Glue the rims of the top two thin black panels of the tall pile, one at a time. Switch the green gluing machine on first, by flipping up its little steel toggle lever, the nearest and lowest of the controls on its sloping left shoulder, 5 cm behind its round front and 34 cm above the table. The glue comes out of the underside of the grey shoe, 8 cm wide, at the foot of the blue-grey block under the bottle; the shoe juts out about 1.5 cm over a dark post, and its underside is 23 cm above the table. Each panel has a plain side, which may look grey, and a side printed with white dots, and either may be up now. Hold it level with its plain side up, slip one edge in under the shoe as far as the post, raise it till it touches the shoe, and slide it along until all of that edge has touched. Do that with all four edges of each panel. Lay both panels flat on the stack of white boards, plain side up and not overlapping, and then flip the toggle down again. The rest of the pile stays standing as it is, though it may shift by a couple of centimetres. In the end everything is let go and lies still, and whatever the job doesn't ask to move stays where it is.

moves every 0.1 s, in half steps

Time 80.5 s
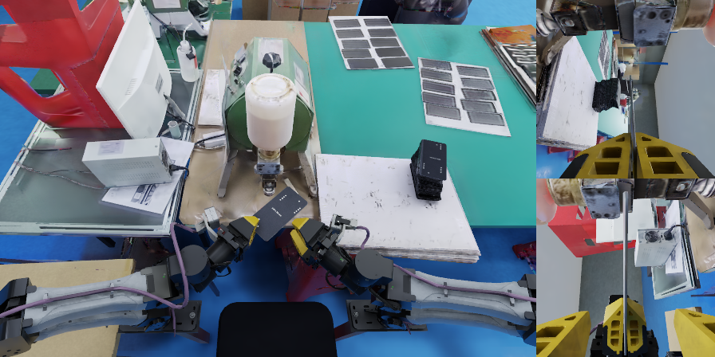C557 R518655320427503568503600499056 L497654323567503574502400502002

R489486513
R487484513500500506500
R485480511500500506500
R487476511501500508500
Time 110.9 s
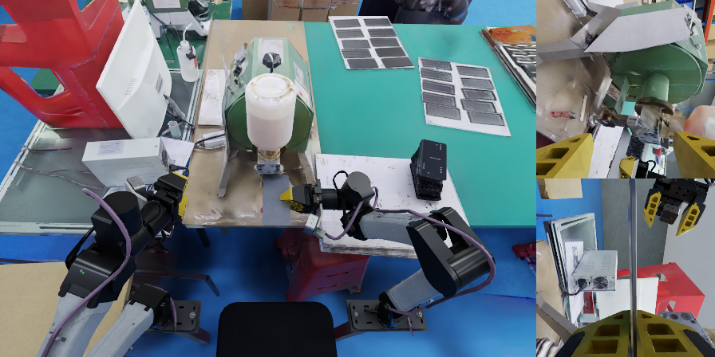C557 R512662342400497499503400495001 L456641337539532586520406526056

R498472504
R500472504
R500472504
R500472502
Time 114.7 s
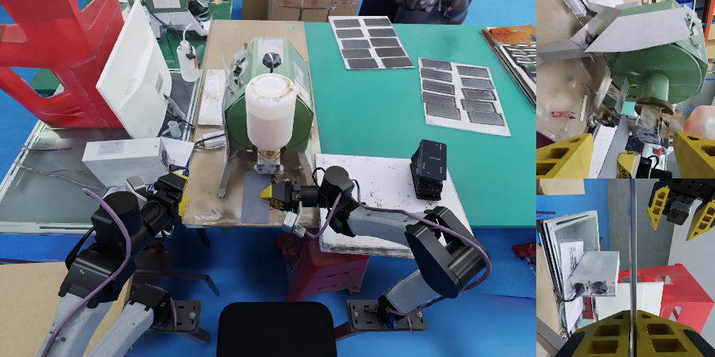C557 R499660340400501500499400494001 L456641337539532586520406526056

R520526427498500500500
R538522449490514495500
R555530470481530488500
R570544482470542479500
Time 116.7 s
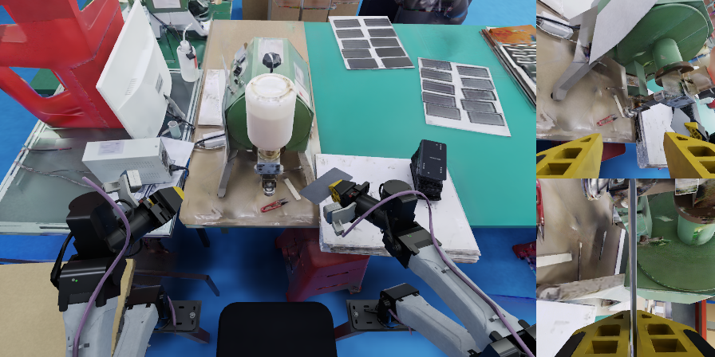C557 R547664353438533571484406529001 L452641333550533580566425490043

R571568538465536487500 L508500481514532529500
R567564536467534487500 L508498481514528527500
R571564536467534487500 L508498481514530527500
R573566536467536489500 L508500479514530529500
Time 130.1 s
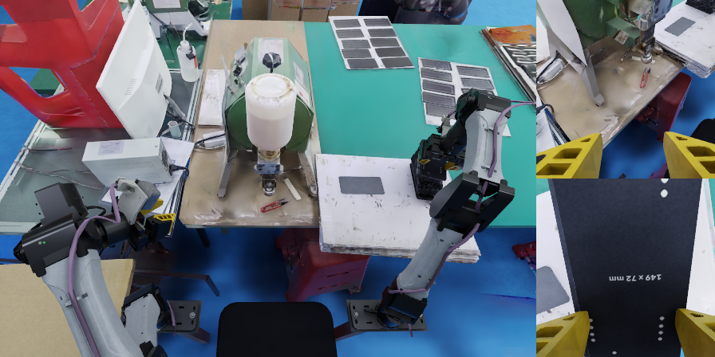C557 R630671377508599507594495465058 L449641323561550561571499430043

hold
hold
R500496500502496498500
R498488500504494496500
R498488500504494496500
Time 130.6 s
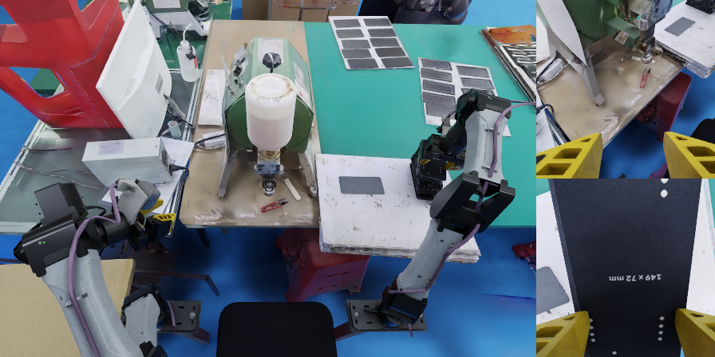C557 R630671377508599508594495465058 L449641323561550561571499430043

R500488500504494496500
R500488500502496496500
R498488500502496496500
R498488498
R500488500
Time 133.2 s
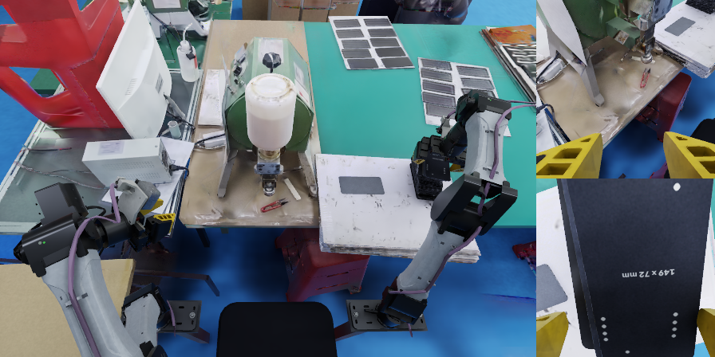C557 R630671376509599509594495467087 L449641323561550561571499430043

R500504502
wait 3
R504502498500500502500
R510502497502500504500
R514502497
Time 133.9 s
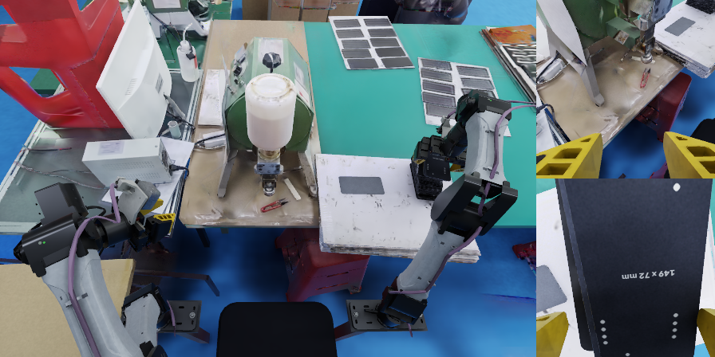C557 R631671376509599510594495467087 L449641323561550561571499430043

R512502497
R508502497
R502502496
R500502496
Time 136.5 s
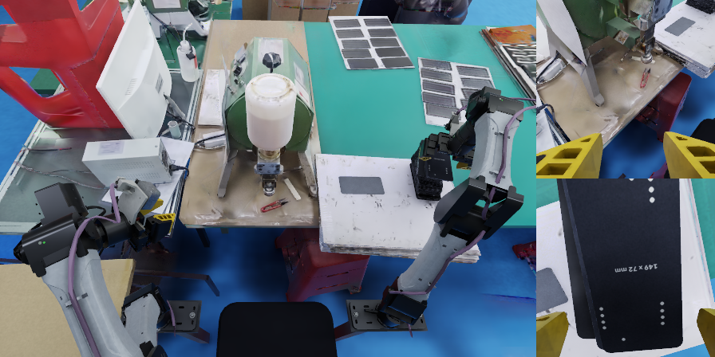C557 R633666376509598516594497467087 L449641323561550561571499430043

R498508500
R500512500
R502508500
R502504502
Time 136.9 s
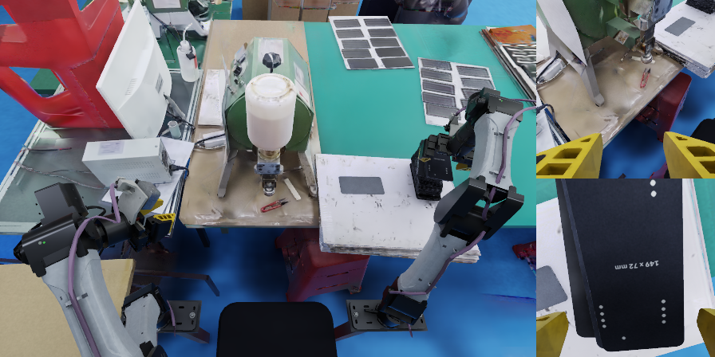C557 R633667375509598515594497467087 L449641323561550561571499430043

R502502504
R502502504
R502502502
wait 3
R504506502496494500500
R506508502494488500500
R508510505490484499500
R508516503488480499500
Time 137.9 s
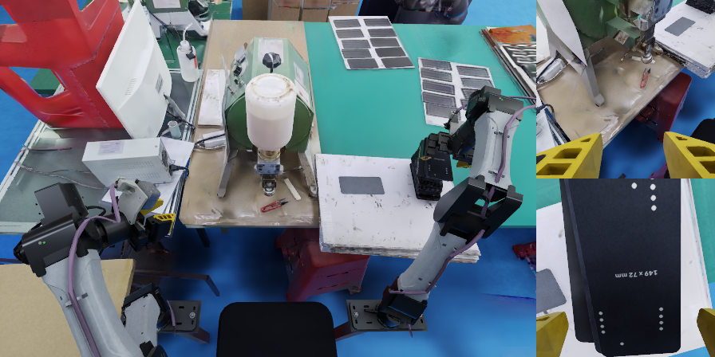C557 R633667377509598516595496470087 L449641323561550561571499430043

R504520498488484501500
R501522492490488501500
R500520494492492501500
R500522494492494501500
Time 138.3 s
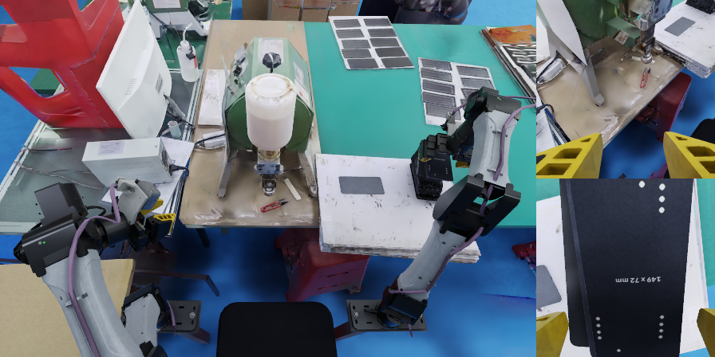C557 R633669377508599514597495475087 L449641323561550561571499430043

R500520494494494501500
R500518496494494500500
R500514496496496500500
R502508498
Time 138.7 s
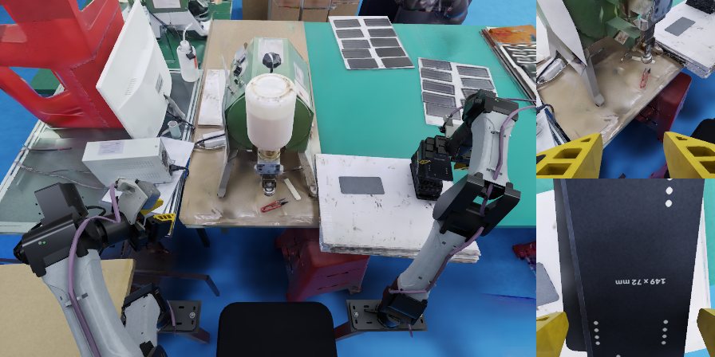C557 R633671377508599512597495475087 L449641323561550561571499430043

R502506498
hold
hold
hold
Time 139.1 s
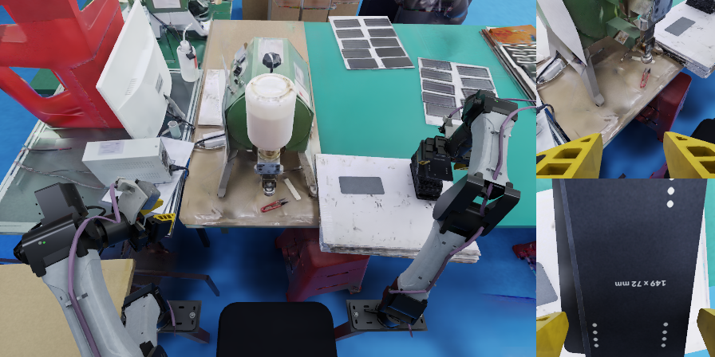C557 R633671377508599512597495476087 L449641323561550561571499430043

hold
hold
hold
hold
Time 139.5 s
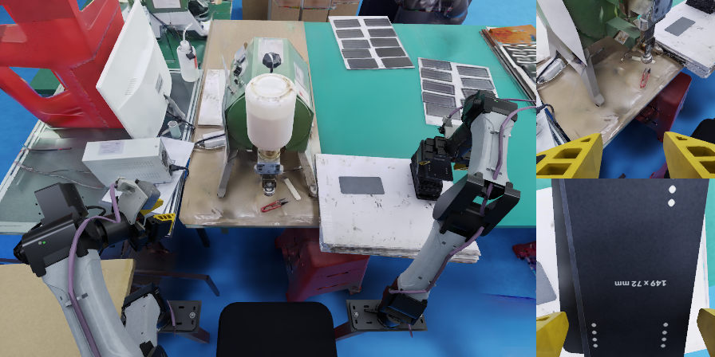C557 R634671376508599511597495477087 L449641323561550561571499430043

R500500498500500500476
R500498498500500500476
R500498500500500500487
R500498500500500500493
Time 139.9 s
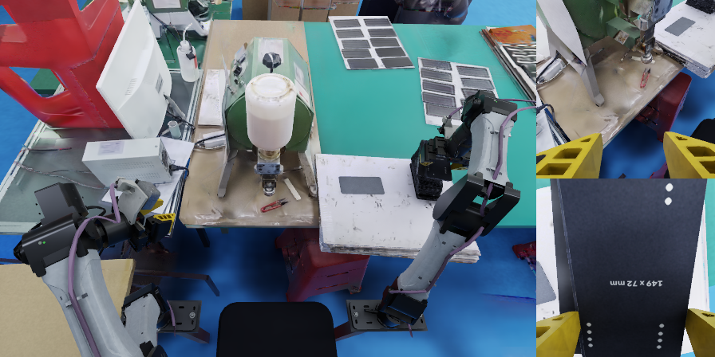C557 R634671376508599511597495477070 L449641323561550561571499430043

R500498500500500500494
R500498500500500500494
hold
hold
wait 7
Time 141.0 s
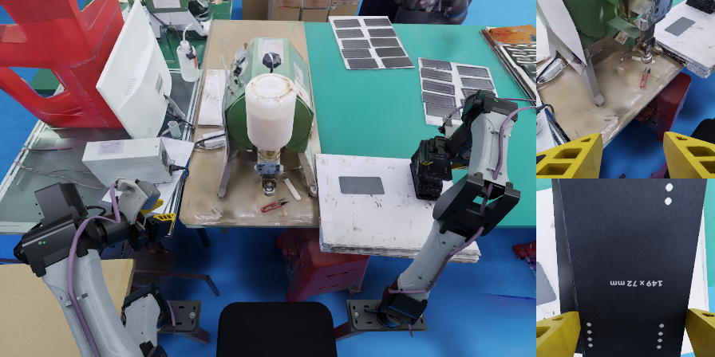C557 R634671377508599512597495477070 L449641323561550561571499430043

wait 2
R500494500
R498490500
R498484500502500498490
R496488496502500500490
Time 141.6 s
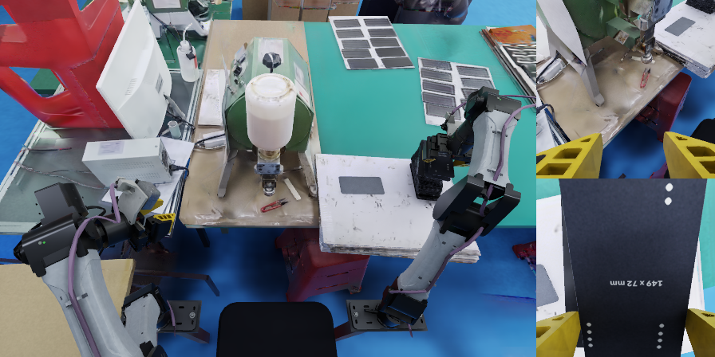C557 R634668377509599514597494477070 L449641323561550561571499430043

R496482496504500498504
R494470496508500497500
R494470496508500497500
R494470496508500497500
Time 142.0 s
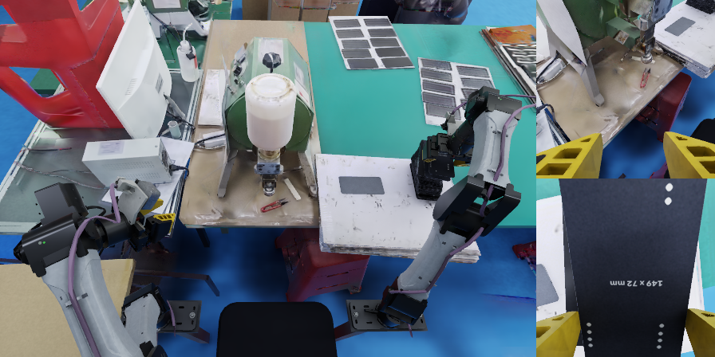C557 R634668377510598515597494477070 L449641323561550561571499430043

R494474496506500497500
R494478496
R494480496
R494480496
R496482496
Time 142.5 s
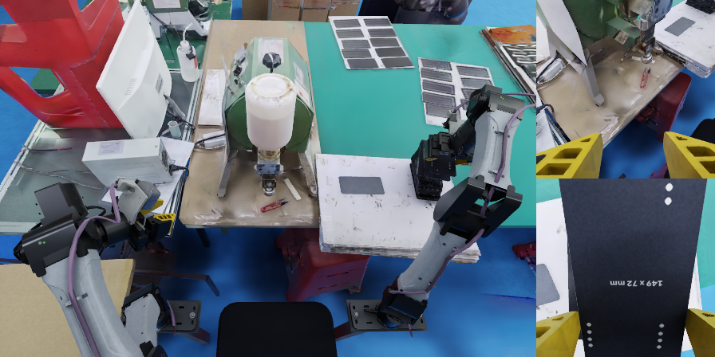C557 R634665377511598517597493477070 L449641323561550561571499430043

R498490496
hold
R500506500
R500508500
R500508500
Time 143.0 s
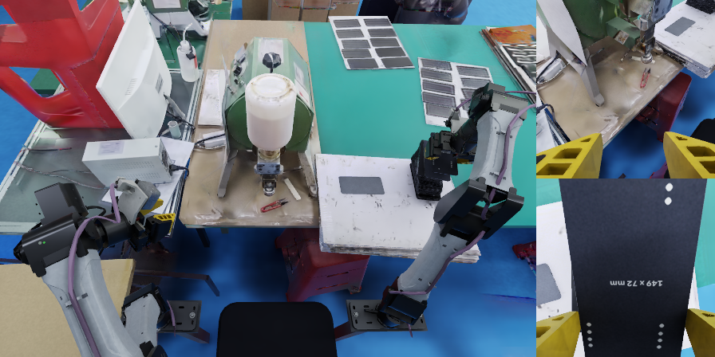C557 R634664376511598518597493477070 L449641323561550561571499430043

R500508500
R500506500
hold
hold
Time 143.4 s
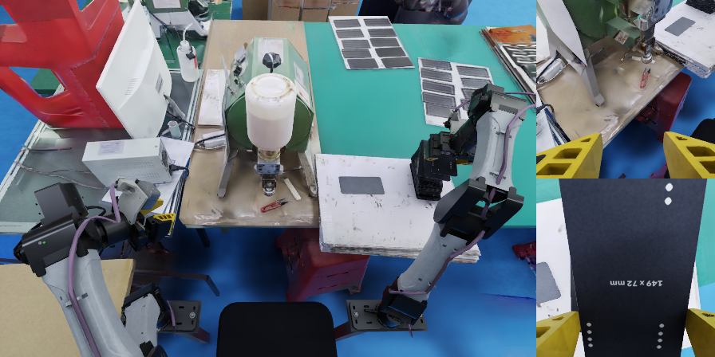C557 R634664376511598517597493477070 L449641323561550561571499430043

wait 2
R488486479 L514504497487496493500
R474472456502500500500 L529506494475492484500
R475468458 L526506496477492486500
R468458455510492499500 L522510500471484482500
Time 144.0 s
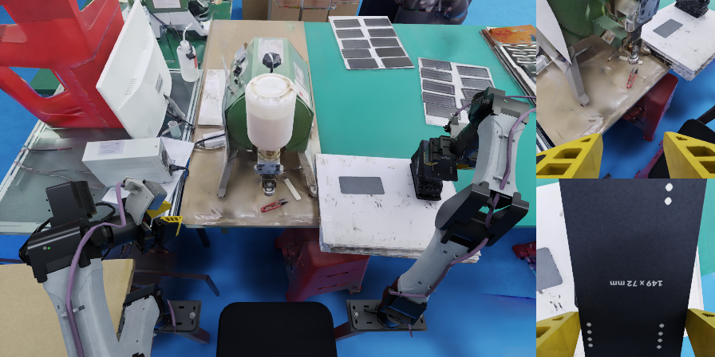C557 R631662370511598517597493477070 L454641321565552556570490429043

R460466451510484499500 L524512504464480479500
R445484441510470503500 L532514503458480474500
R436484447514456503500 L534512503458478472500
R432486454518446505500 L532512507456474472500
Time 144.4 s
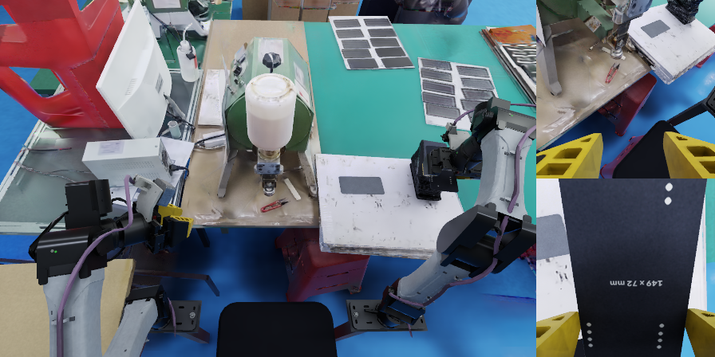C557 R624660359508598520599494488070 L460643319569554548570467436043

R429488460518442505500 L533510509456472472500
R429492460517440507500 L535508511456472472500
R427494460517438507500 L535508513458472472500
R425494458517436507500 L535506513458472472500
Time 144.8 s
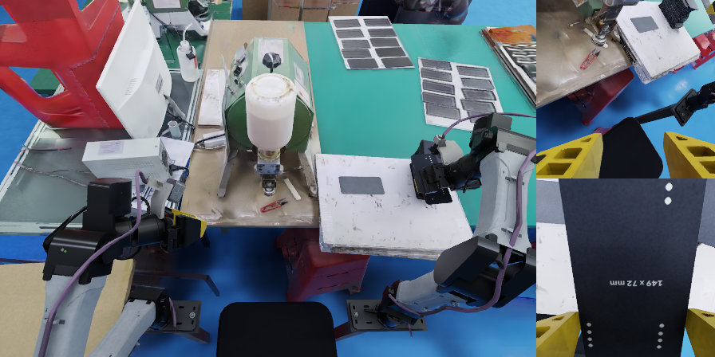C557 R614659349500596528599497513070 L467645317573555539568445452043

R423494456515436507500 L537504513460472473500
R422494453515436509500 L539502513460472473500
R420496451515436509500 L539500513462474471500
R414498451511436511500 L541500515462472471500
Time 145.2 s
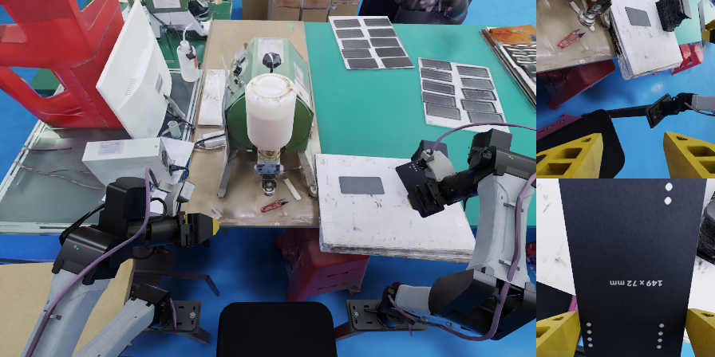C557 R604658341490594533592496540070 L474647315577554532563427472043

R410500450509436513500 L541498515462474471500
R406500452507436513500 L545496514462476469500
R402504452505438514500 L545494514462474469500
R397504455505438514500 L547496514464476469500
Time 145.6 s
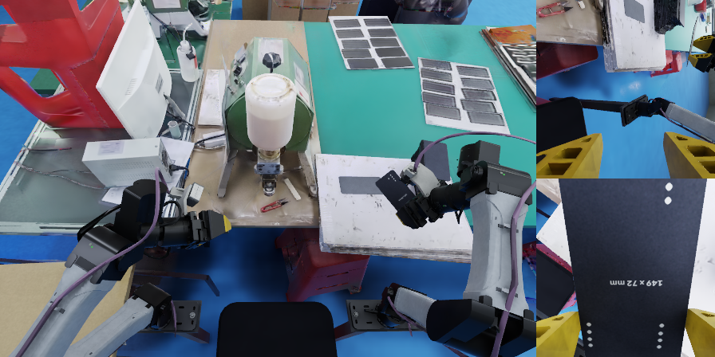C557 R591658334478592533576495565070 L481649314582551527554416494043

R397502457503440514500 L547494514466476469500
R426502470501458514500 L533490519478480476500
R426502472499460514500 L530490521486482481500
R418504473497458514500 L534490523489484483500
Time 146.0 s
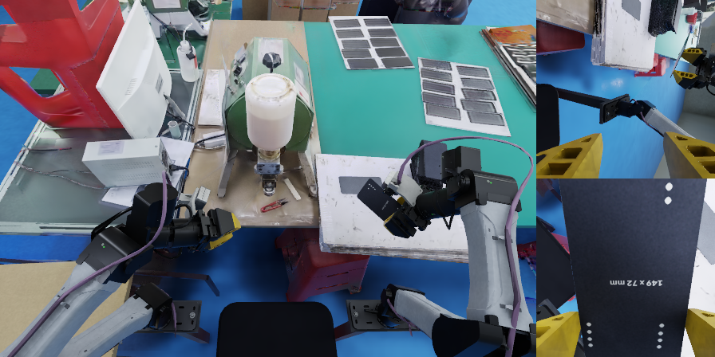C557 R580659330468591528559496581070 L486649314585547525545412510043

R426504476497464512500 L530496521493488487500
R424502478497464512500 L530502525497490492500
R419502479497464512500 L530504529502490494500
R427502484497468512500 L528502524504492494500
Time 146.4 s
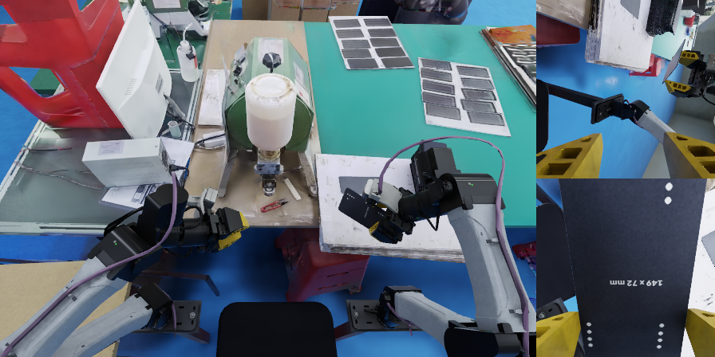C557 R568660326461590520540497592070 L491651315586546524543411516043

R423502488497468512500 L518498524506492495500
R418504493495468514500 L508492521508492495500
R422504496495472512500 L505492516508494497500
R418506495493470511500 L505494514506496497500
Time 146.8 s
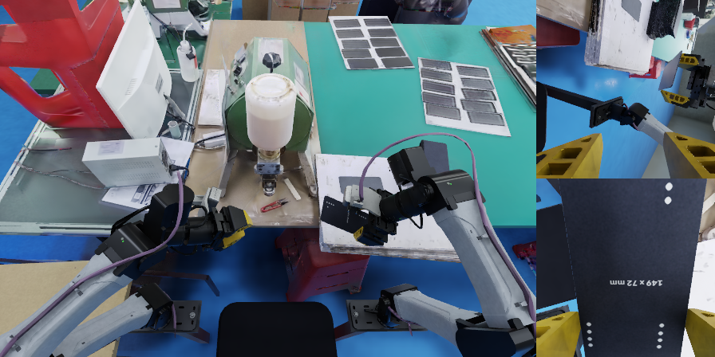C557 R557661325457589512522497597070 L492652316585546525543411517043

R414506495493468511500 L503494512506496497500
R422504494493470511500 L505494512506496497500
R416502495493470511500 L503496510504496498500
R412496497495468512500 L501498506
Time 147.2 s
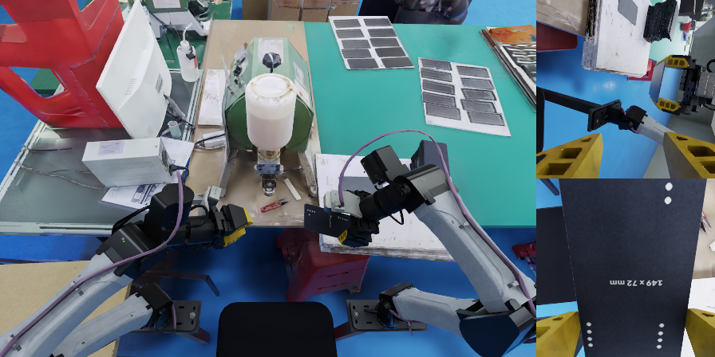C557 R546663323455589502505500600070 L493651318585544527541410516043

R418492495495470512500
R416490497497468514500
R418490497497470514500
R416490493497468514500
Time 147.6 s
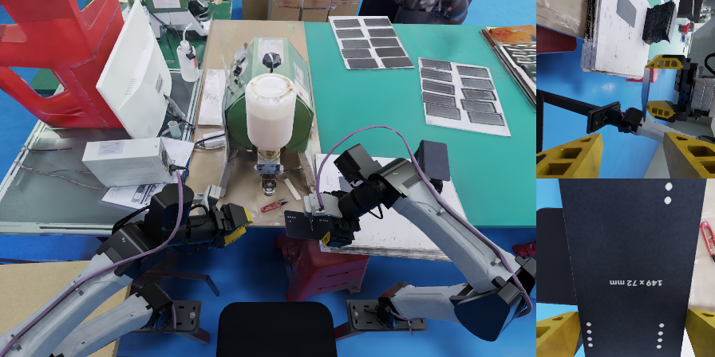C557 R535664323453588493489502599070 L493651318585544528541410515043

R438490497497476512500
R448488496497478512500
R454488496497480510500
R450488494497478510500
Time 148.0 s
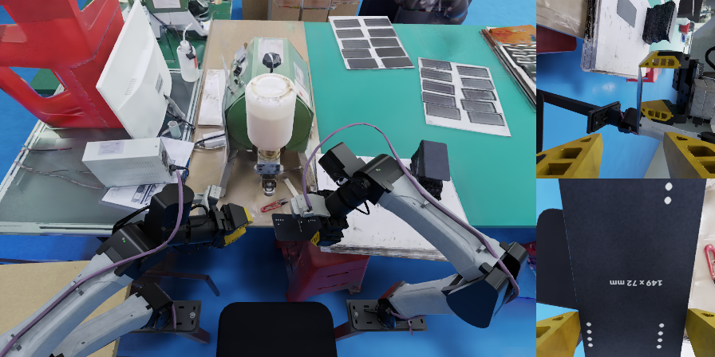C557 R528665323453587489480502598070 L493651318585544528541410515043

R454490492497480510500
R460490493497482510500
R464490493495484510500
R466490493495484510490
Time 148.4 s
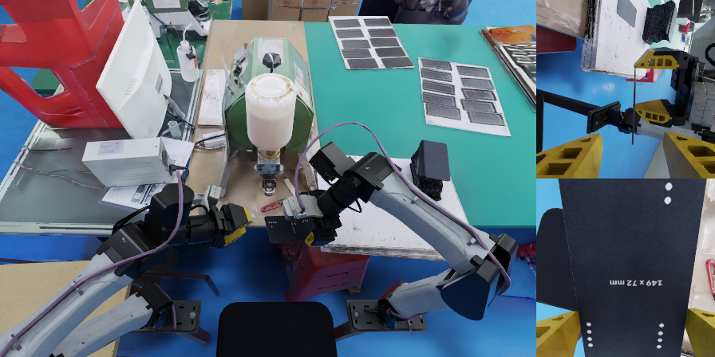C557 R524665322453587486473501596070 L493651318585544528541410515043

R466492493495484508504
R467492491495486508500
R473490492495488508500
R479490492495492508490
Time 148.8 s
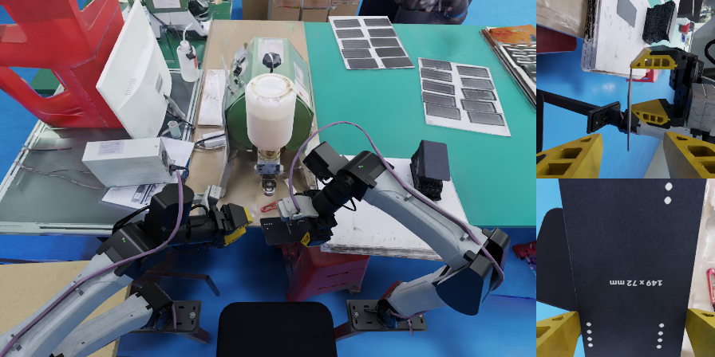C557 R522665322453587484470501595070 L493651318585544528541410515043

R483490493495492508504
R483490493495494508500
R483490493495494508500
R483490493495494508500
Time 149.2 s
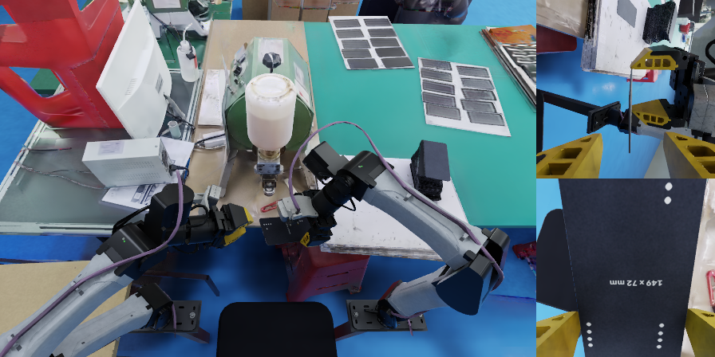C557 R521665322452586483469501595070 L493651318585544528541410515043

R486492495496494506490
R492494497496496504490
R496498498498498502504
hold
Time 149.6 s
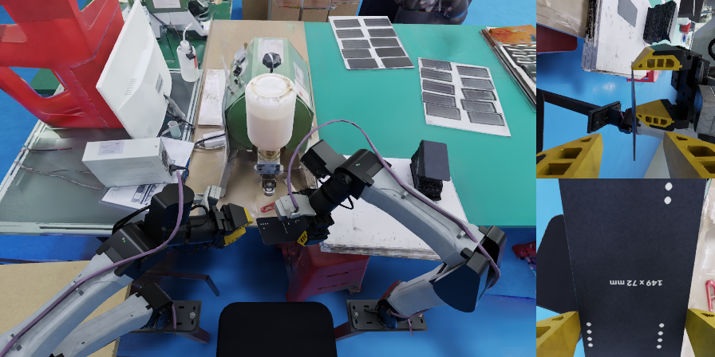C557 R519664322450585481467502594070 L493651318585544528541410516043

hold
R504502498
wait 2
L506502502
L512506503
L512506505
L513500509
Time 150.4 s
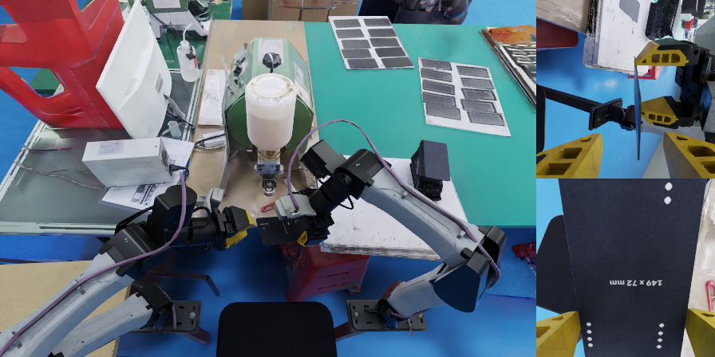C557 R519664322450584481466502594070 L494652317585545526542411516043

L515496513506496497500
L515496513506496497500
L515496515506496497500
L515494517506494497500
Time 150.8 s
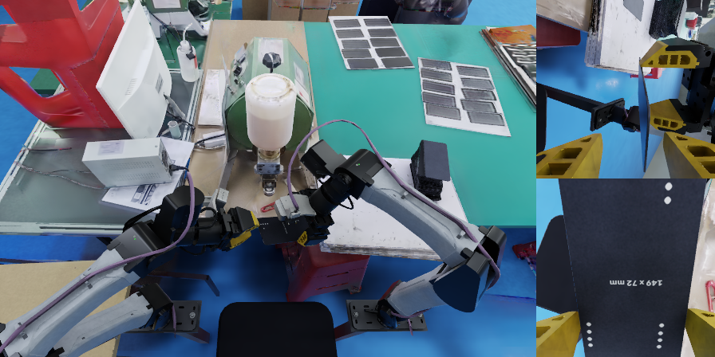C557 R519664322450584481466502594070 L496655317585546525543411517043

L515492515506494497500
L515494515506496497500
L515496517506496497500
L513496517506494497500
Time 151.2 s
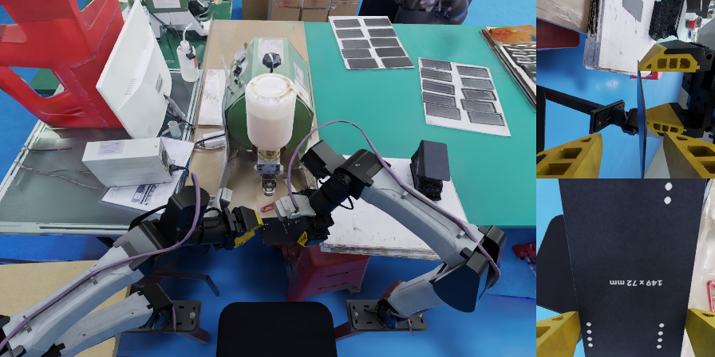C557 R519664322450585481466502594070 L498656318585546525544412516043

L515496515504496496500
L515494515506496497500
L515494515506494497500
L515494513506494497500
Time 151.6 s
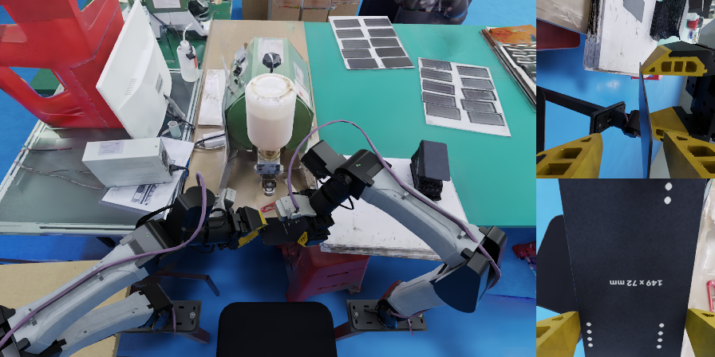C557 R519664321450584481466502594070 L501657319585547525544412516043

L515494515506494497500
L515494517504494496500
R500500500500500498490 L511494517504496496500
L505490512504496496500
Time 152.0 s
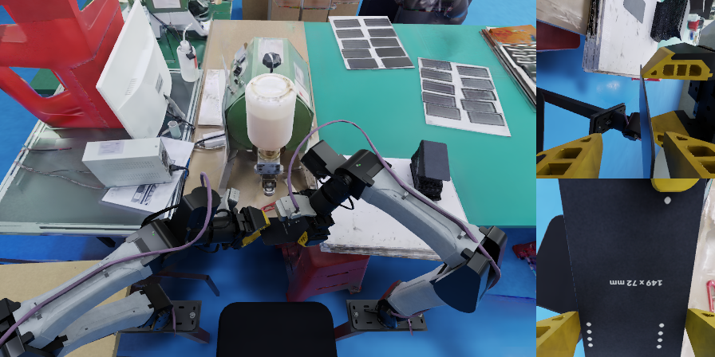C557 R519664321450585481466502594070 L502658320584547526544412517043

R500500500500500498504 L503488510506496495500
L501488510506496495500
L501488510504496496500
L501486508504496496500
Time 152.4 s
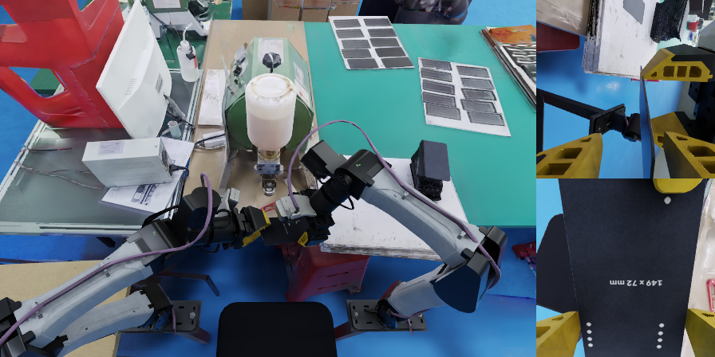C557 R520664322451585481467502594070 L502658320584547527544412516043

L501486508504496496500
L501486506504498496500
L502488504
R496498502 L500492502
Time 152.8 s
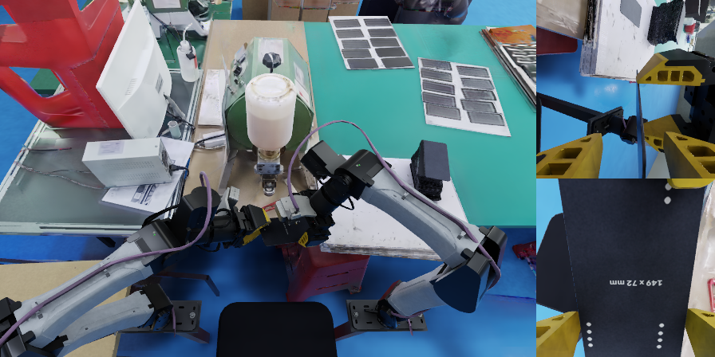C557 R520664321451585481466502594070 L503657321584546528543411516043

R498498502 L500494500
L500494500
L500494500
L500494500
L500494500
L500494500
L500496500
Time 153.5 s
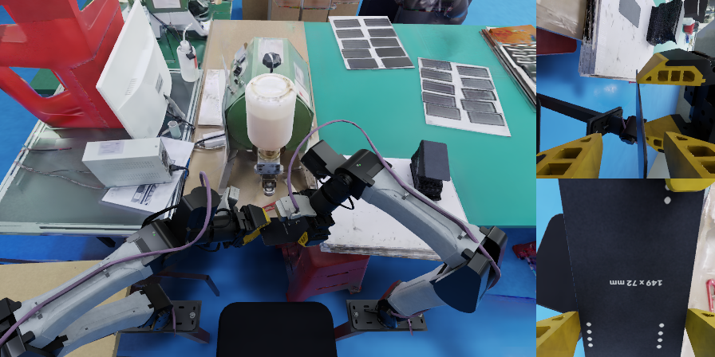C557 R520664321451585481466501594070 L503657321585545528542411515043

R498500502500500500490
R498500502500500500504
L500498500500500500460
L500498500500500500460
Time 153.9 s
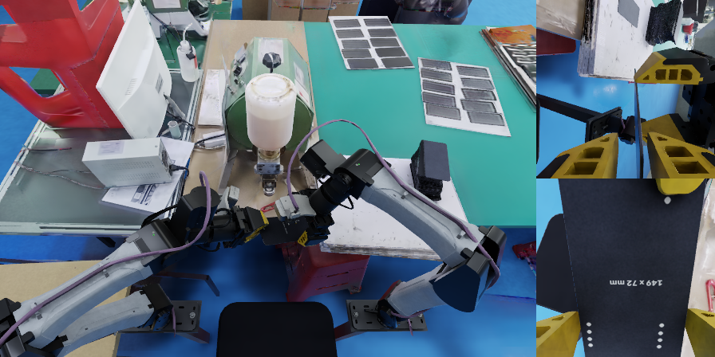C557 R519664322451585481466502594070 L503656321585544528542410515011

L500500500500500500481
R502502500500500500490 L498506500
L498508500
R502502500500500500504 L498508500
